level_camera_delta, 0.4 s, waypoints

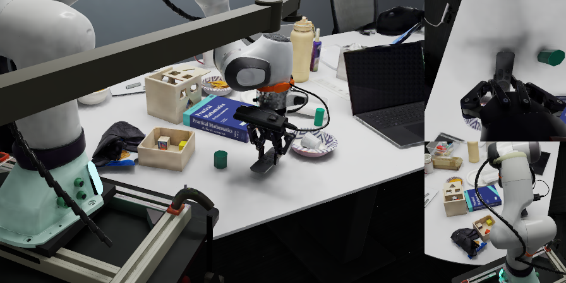R 160 629 986, 1 100 -1, -82 1 58, 45. Camera 666, 0 50 86, 100 0 0

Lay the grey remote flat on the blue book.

R462447672499492502459
